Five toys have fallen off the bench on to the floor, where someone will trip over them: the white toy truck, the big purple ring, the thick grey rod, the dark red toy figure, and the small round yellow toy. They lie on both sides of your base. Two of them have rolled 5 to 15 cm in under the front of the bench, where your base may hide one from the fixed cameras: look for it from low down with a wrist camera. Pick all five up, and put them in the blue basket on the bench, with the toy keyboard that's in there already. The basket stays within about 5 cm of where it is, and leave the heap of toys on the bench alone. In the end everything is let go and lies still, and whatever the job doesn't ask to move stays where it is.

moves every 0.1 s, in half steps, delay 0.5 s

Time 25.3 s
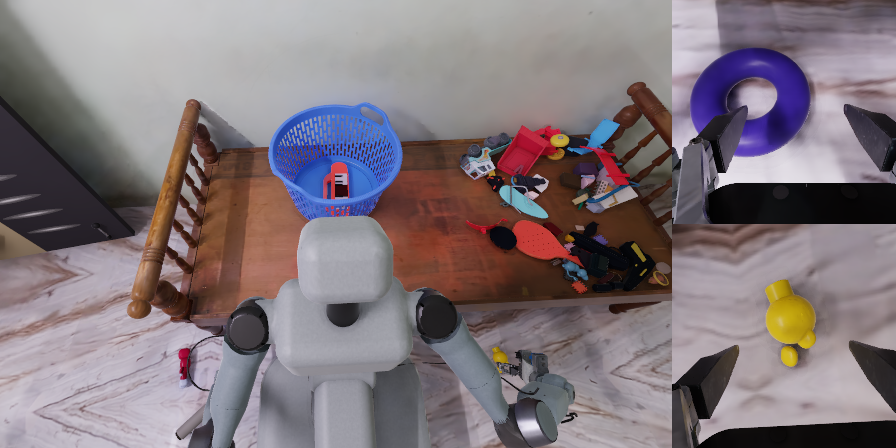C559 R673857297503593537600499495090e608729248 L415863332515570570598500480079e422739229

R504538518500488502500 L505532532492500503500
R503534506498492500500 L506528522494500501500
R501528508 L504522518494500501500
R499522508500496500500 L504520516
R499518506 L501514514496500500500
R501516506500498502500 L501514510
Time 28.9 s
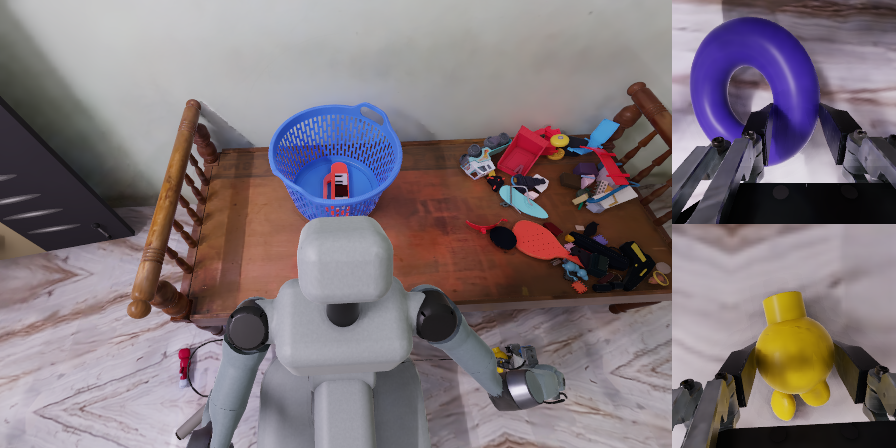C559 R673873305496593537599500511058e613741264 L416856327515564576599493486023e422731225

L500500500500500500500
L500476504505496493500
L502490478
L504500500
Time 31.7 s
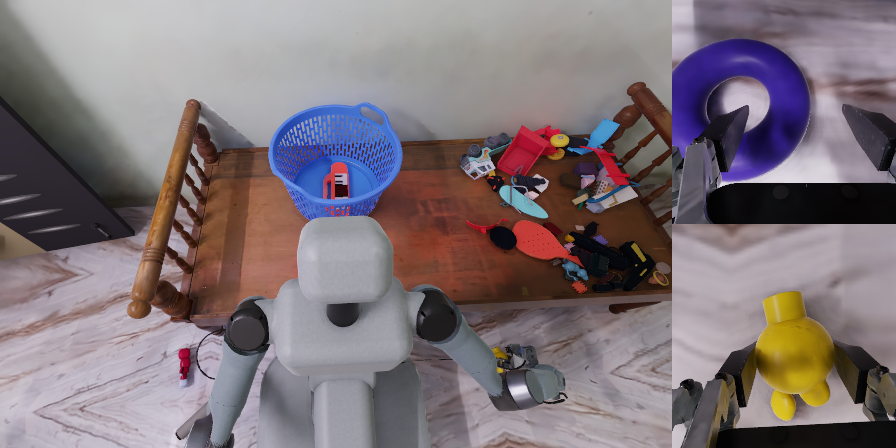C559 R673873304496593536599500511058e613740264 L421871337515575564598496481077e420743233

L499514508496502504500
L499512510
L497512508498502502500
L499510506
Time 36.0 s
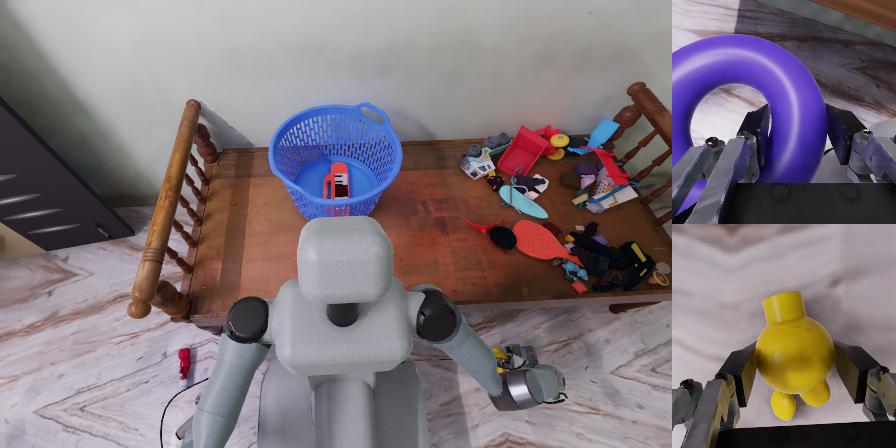C559 R673873304496593536599500511058e613740264 L418804297522544587593463495042e428687213

L512386545525514508490
L514392563525518510490
L519400568523520510490e516496500
L520404576523522512490e518510496
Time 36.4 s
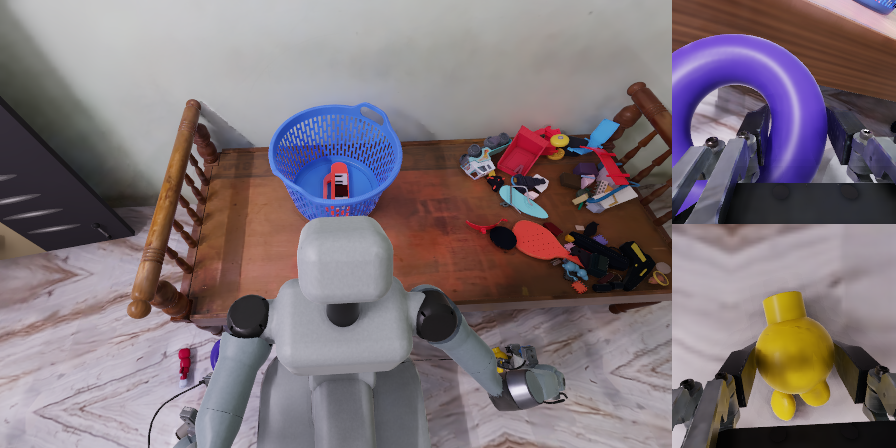C559 R673873304496593536599500511058e613740264 L419782296526533591592463488042e435677212

L516404581526522516490
L516402581526522518490
L518404577524520520490e502528496
L515402573524518524490e511538493
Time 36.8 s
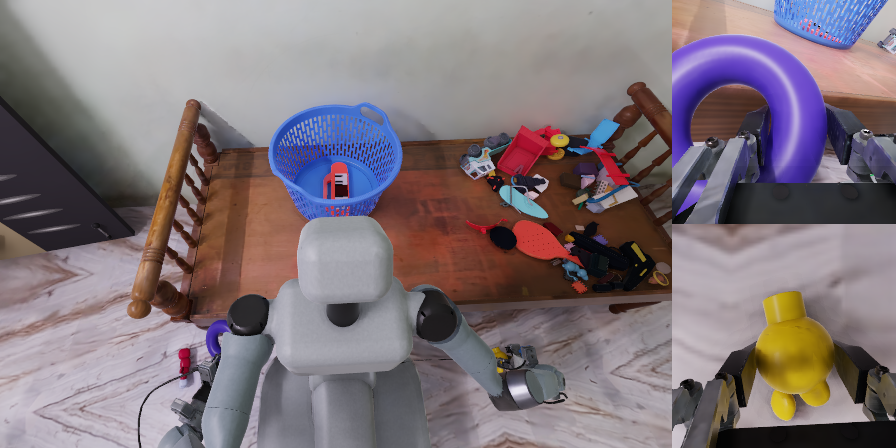C559 R673873304496593536599500511058e613740264 L422761307534520592591471472042e440673212

L515398571527518526490
L514394565525518526490
L516394561523518528490e488544497
L519394554523518530490e489558495
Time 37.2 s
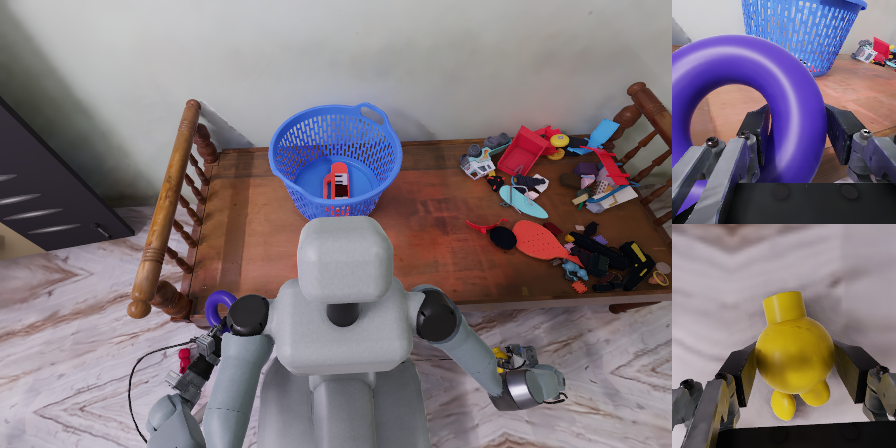C559 R673873304496593536599500511058e613740264 L424742323545510589589488456042e440675212

L521388550527516531490
L523390550525518530490
L525394550525518528490
L530400555526522522490e396556526
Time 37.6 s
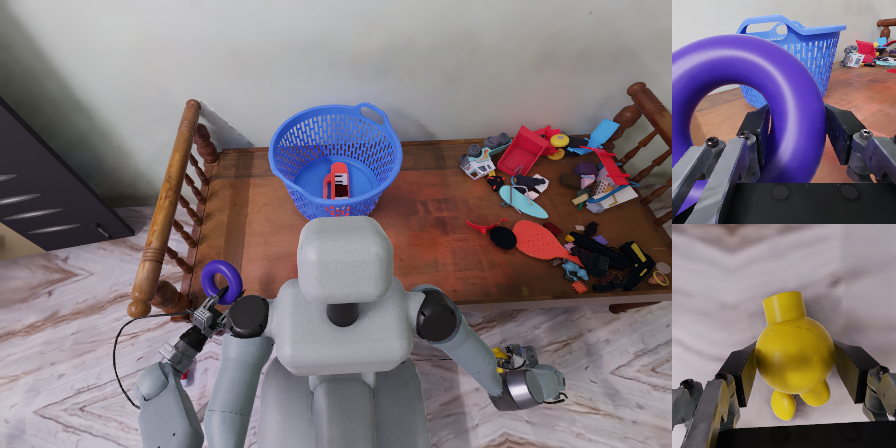C559 R673873304496593536599500511058e613740264 L426722336555505584583511445042e438681211

L532402561528524517490e368562545
L535408571529526509490
L536422579524528504490
L535446571516526498490
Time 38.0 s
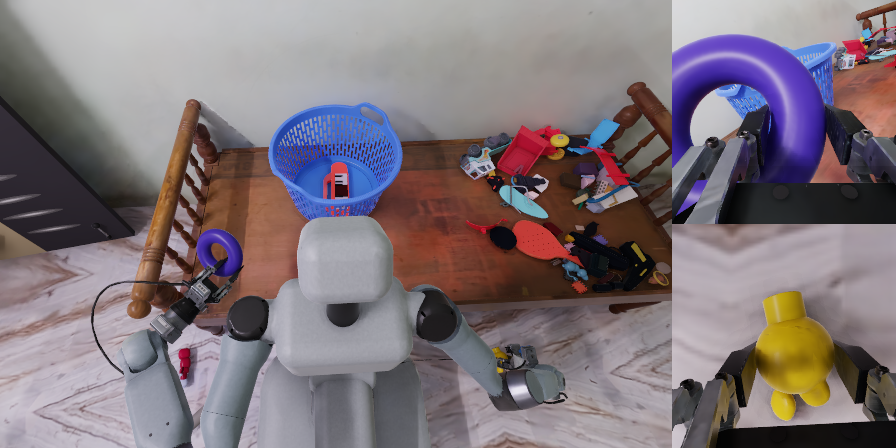C559 R673873304496593536599500511058e613740264 L430699347564502577571538441042e426689214

L530466561510520497490
L528474558508516497490
L530480557504514498490e424504590
L532484559500512500490e433502591
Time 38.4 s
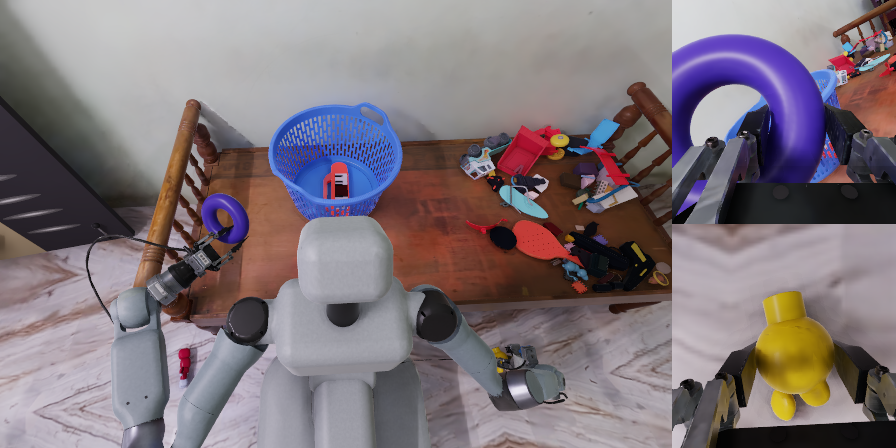C559 R673873304496593536599500511058e613740264 L438681361577493563556554437042e401696225

L532486561498512500490
L534490561496510500490
L534496563492508503490
L534498561492510503490
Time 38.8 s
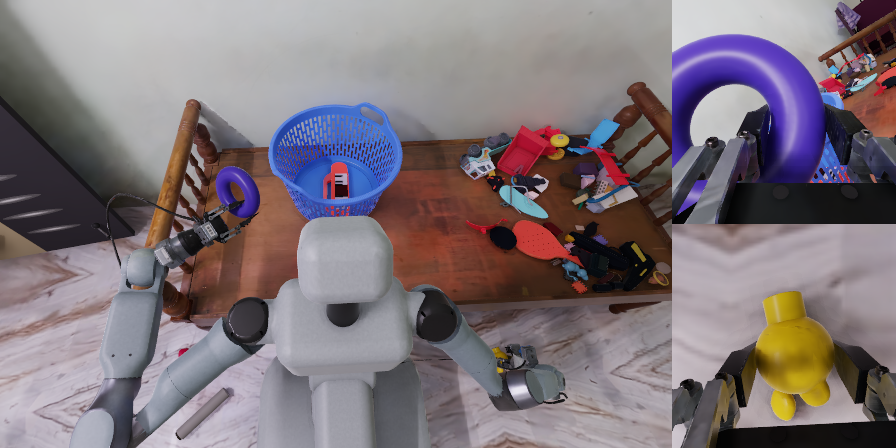C559 R673873304496593536599500511058e613740264 L445676374585489552549556433042e379696245

L534500561490508503490
L532504563488504505490
L534504561489504507490
L536508561489504507490
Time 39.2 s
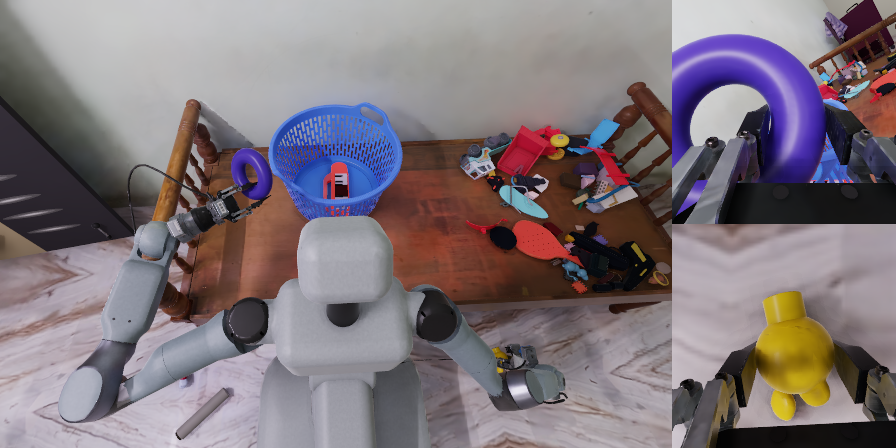C559 R673873304496593536599500511058e613740264 L452674386589492546543554427042e368694264

L536510561487502507490
L534512561485502508490
L534512559487500509490
L534516559487500509490
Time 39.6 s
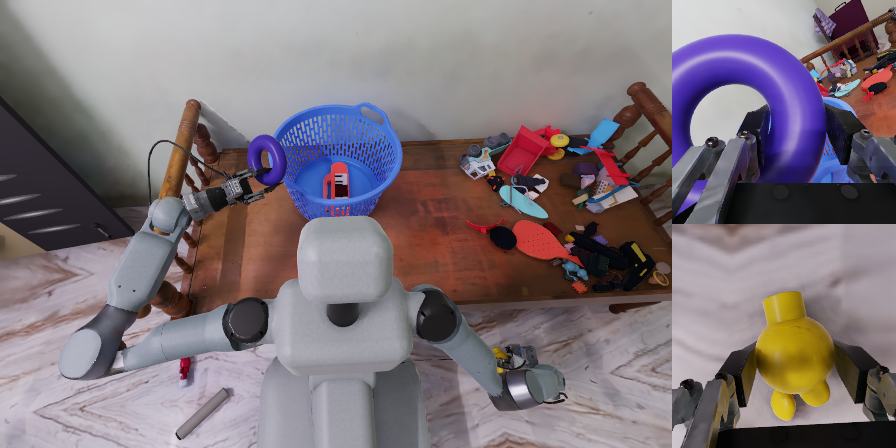C559 R673873304496593536599500511058e613740264 L461676400591500541536548420042e362692285

L536518557485500510490
L534522559483498510490
L534524557485498510490
L534528557485498512490
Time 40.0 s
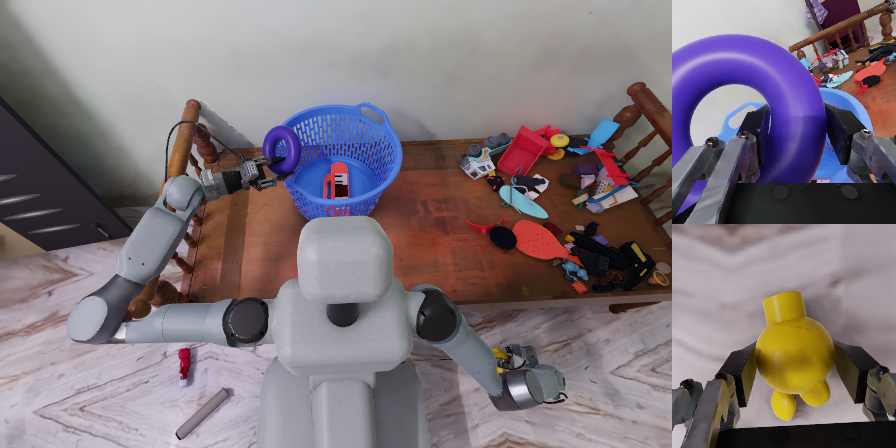C559 R673873304496593536599500511058e613740264 L469679411591510539532541414042e361690303

L532532555483496512490
L532532555483496512490e523474566
L531534553485496512490e526472564
L529538553485494512490
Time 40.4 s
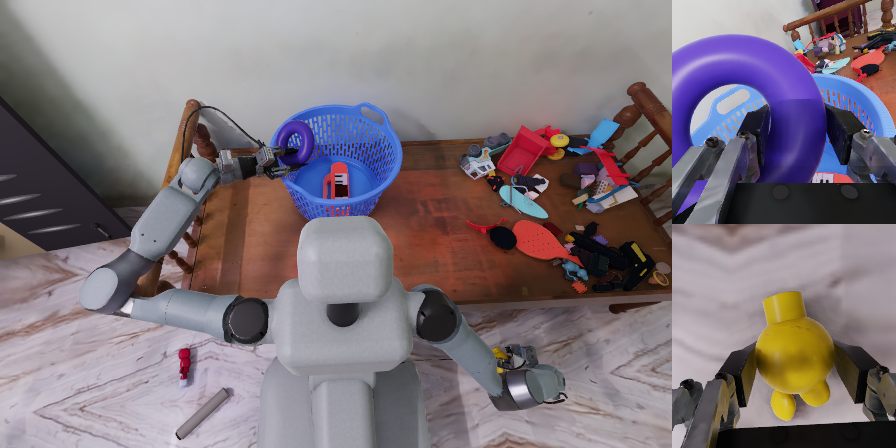C559 R673873304496593536599500511058e613740264 L477685423590522537529532410042e363687319

L529542551483494512490
L529544549483494512490
L527544548485494512490
L525548546485494512490
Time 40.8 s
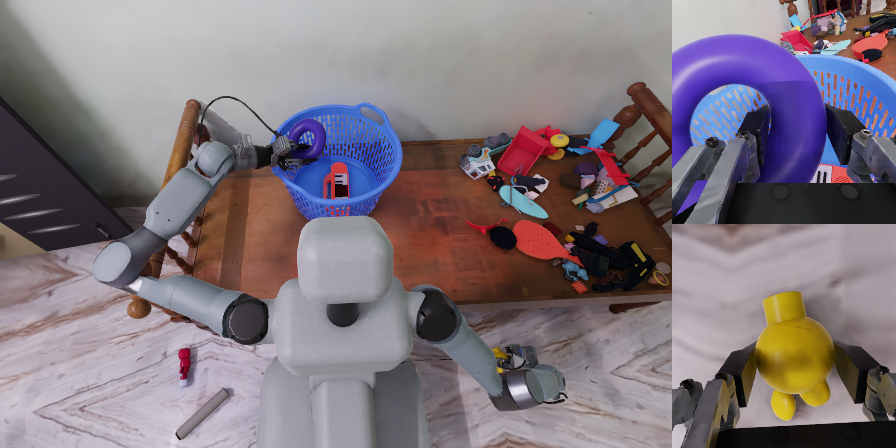C559 R673873304496593536599500511058e613740264 L484691432587533536529525408042e368684331

L525550546485494514490
L524554544485492514490e541470548
L522554542487490513490e543466544
L518556540485492515490
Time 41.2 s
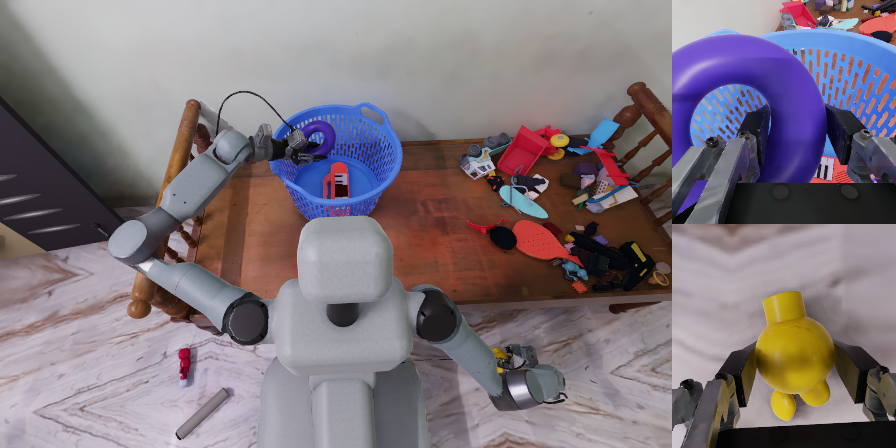C559 R673873304496593536599500511058e613740264 L490701441583545535531516406042e374680343

L520558538485492515490
L520558536487492515490
L520560536487490515490e554468539
L517562534485490515490e560462538
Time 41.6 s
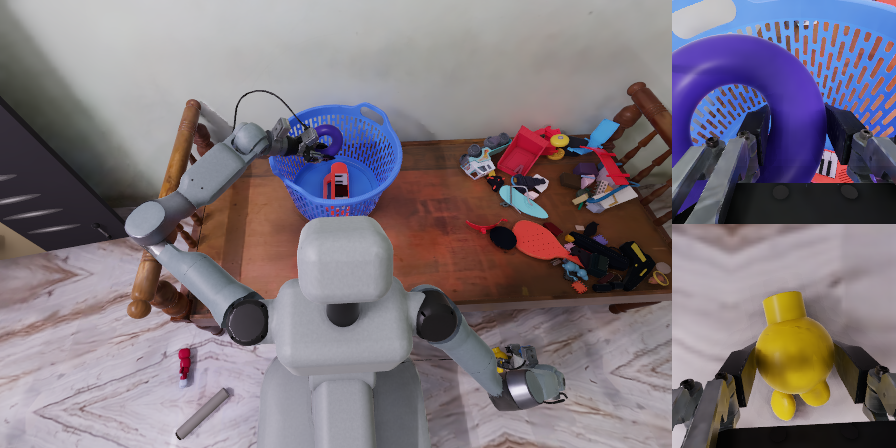C559 R673873304496593536599500511058e613740264 L496712449576556533534509406042e383677354

L513562535488490517490
L512562537488488517490
L513564531488488517490e568474536
L512558525490488517490e569466527
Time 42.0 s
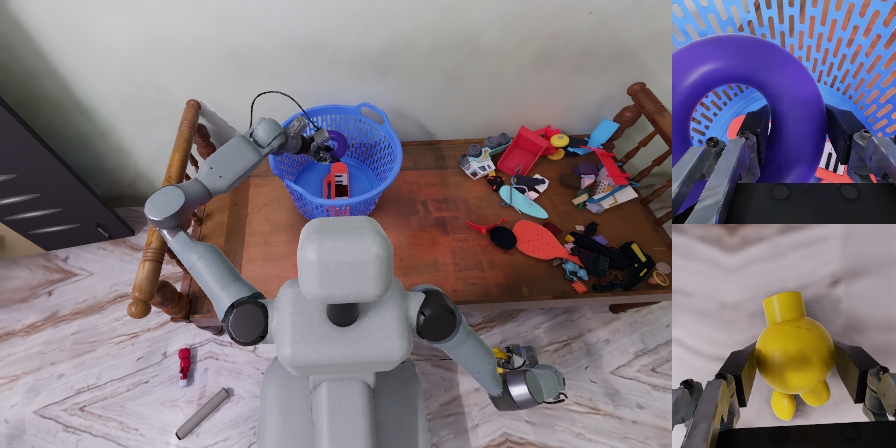C559 R673873304496593536599500511058e613740264 L501725456568567531539503408042e393673363

L503546526494490517490
L502536522493492513490
L502526516495492509490
L503522510497494506490e539472506
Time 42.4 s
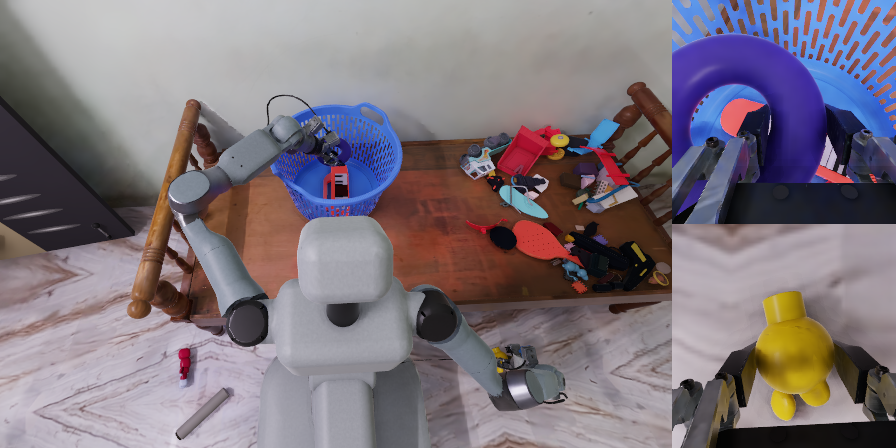C559 R673873304496593536599500511058e613740264 L505739462555579527546499411042e406668371

L503518508497496506490e543462504
L495516511499496510490
L497512510499496506490
L501514508498496504490
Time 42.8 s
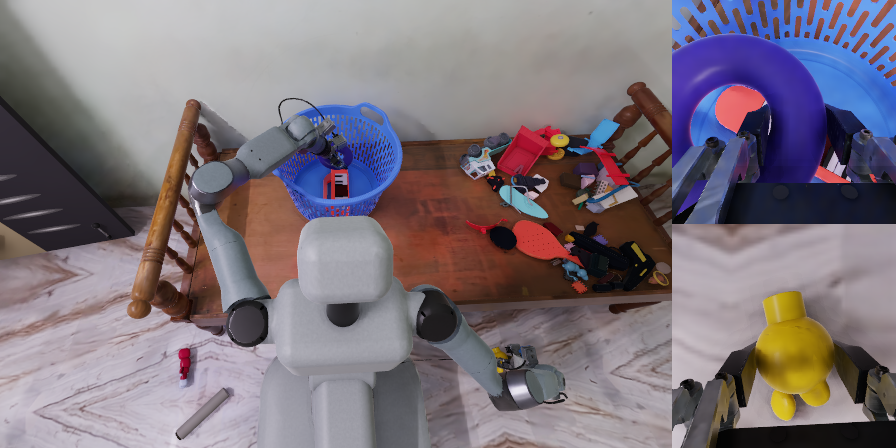C559 R673873304496593536599500511058e613740264 L506746465548584527550499414042e416665375

L503516506498496504490e536476502
L502516504496496504490e542470500
L493508509501498506490
L495500507
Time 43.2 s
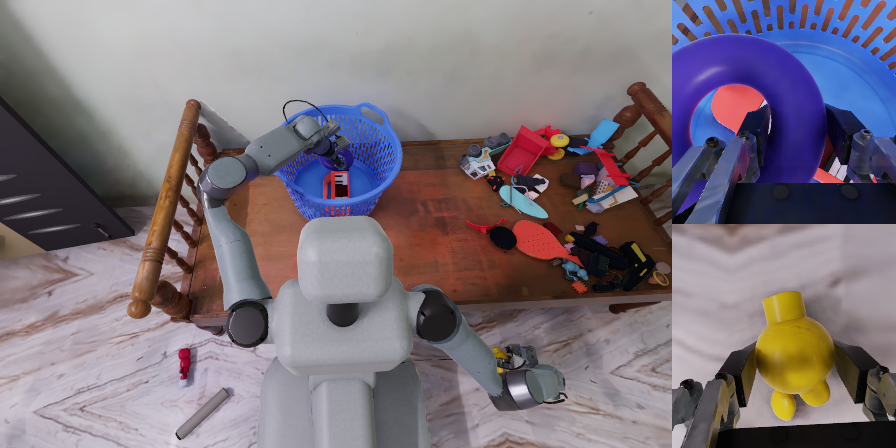C559 R673873304496593536599500511058e613740264 L507749466543586526553499415042e424661376

hold
hold
hold
L504526504
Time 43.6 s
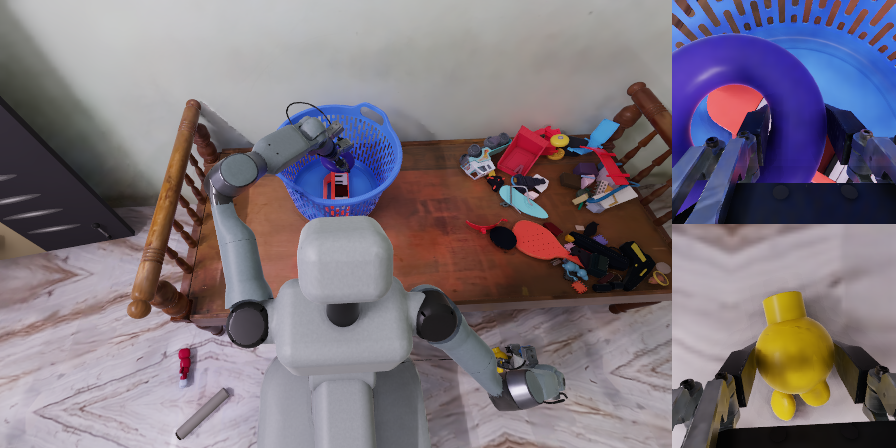C559 R673873304496593536599500511058e613740264 L508752467540588526554500416042e428659376

L507550505
L506562501
L504548504e521514510
L502526504e520502504
L498522504
L501520506
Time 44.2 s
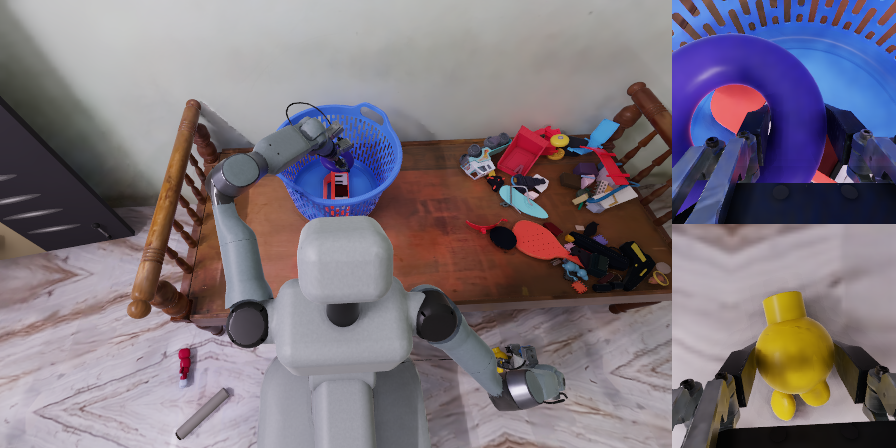C559 R673873304496593536599500511058e613740264 L508758467541588526554500416042e429660377

L502524504
L502520502
L500516504
L500516502
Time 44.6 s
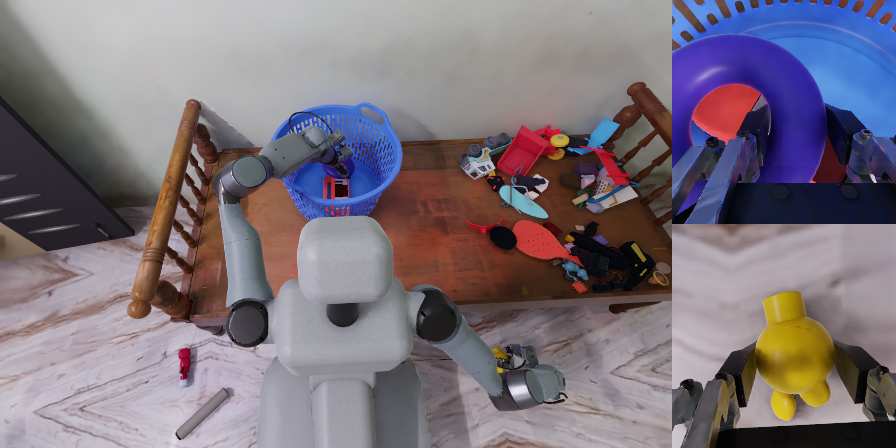C559 R673873304496593536599500511058e613740264 L509763468541588526554500416042e432663379

L500516502
L500516502
L500510502
L500506502
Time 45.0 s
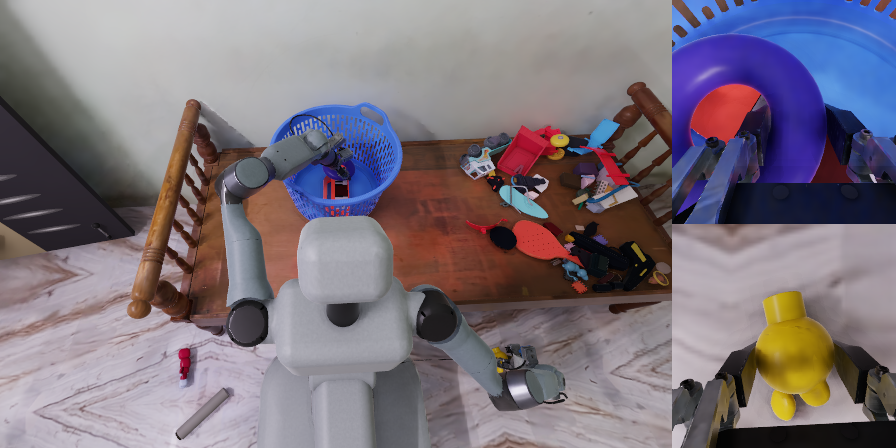C559 R673873304496593536599500511058e613740264 L510767468541588526554499416042e433665380

L500504502
hold
hold
L498504498
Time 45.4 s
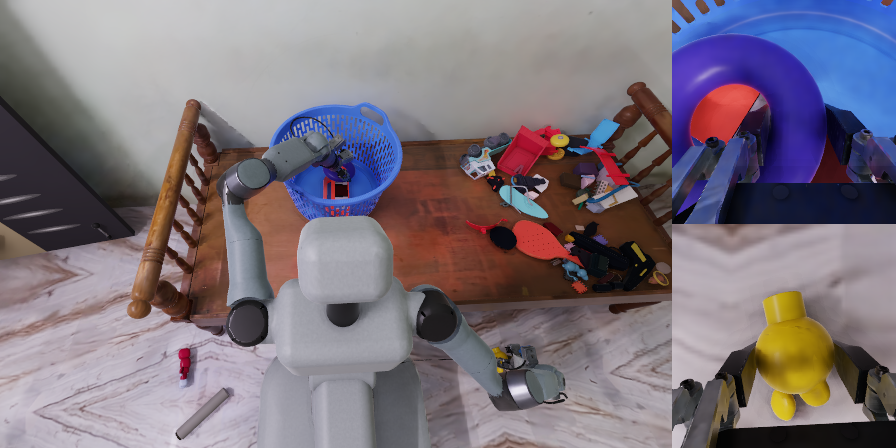C559 R673873304496593536599500511058e613740264 L510769468541588526554499416042e433667380

hold
hold
hold
L498502498500500500528
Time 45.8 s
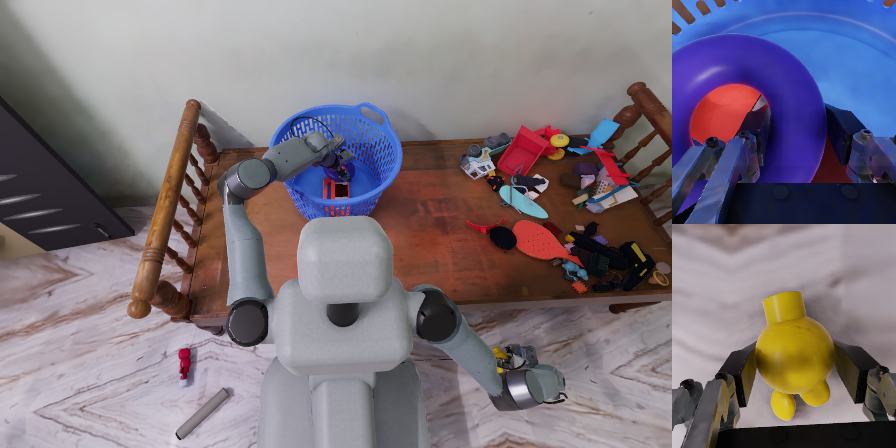C559 R673873304496593536599500511058e613740264 L510769469541588526554500416042e433667380

L498502498500500500528
L500500500500500500525
L500496502500500500509
L500496502
L502496502
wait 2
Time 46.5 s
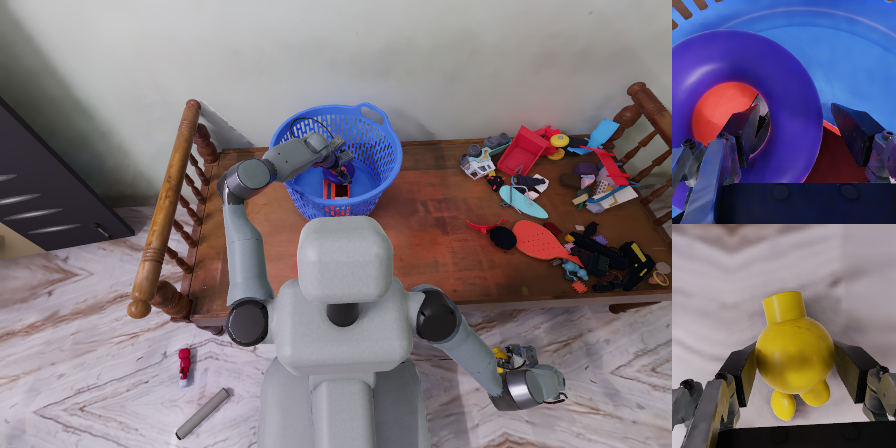C559 R673873304496593536599500511058e613740264 L510770468540588526554500416067e433667380

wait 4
R499458494502500502490 L487454493500502500522
R497414488504500502490 L472408485502504498522
R493388489510498501490 L457382488506504497516
R482386502516498502490 L452390481506506499505
R478390504519500504490 L447398475506508501500
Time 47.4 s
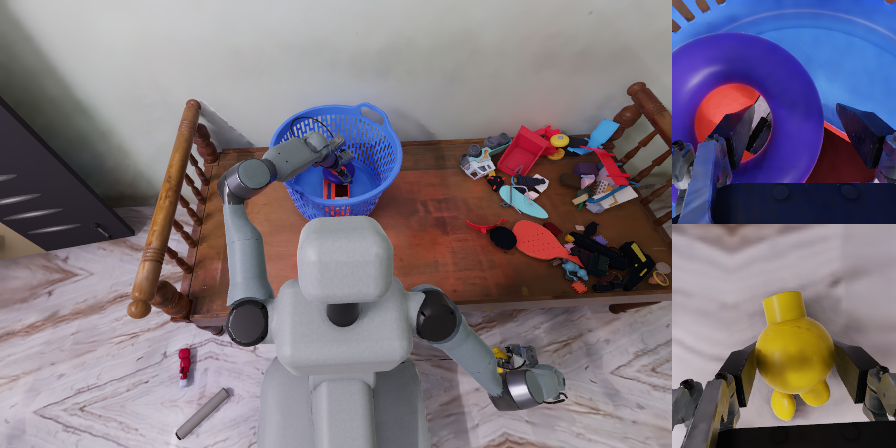C559 R673872304496593537599501511058e612737260 L510769468540588525554499416071e431663379

R477390506519498504490 L439402474506506503500e466424445
R475390509519498504490 L435406472506506503500e470424439
R475390511520498504490 L433406470508506503500
R471392513520498502490 L425410471509504505500
